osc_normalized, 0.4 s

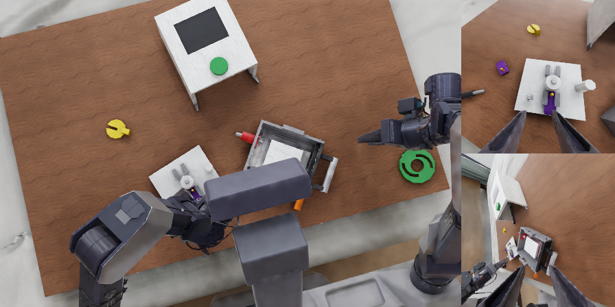R 253 -288 190, 18 66 -73, -21 -70 -68, 33. L 229 96 100, 35 13 -93, 42 -91 3, 35. Camera 136 39 1342, 15 -4 -99, -28 -96 0

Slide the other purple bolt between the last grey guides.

[0.000, 0.000, 0.000, 0.000, 0.000, 0.000, 0.29, 0.103, 0.272, 0.024, -0.096, 0.136, 0.221, 0.24]
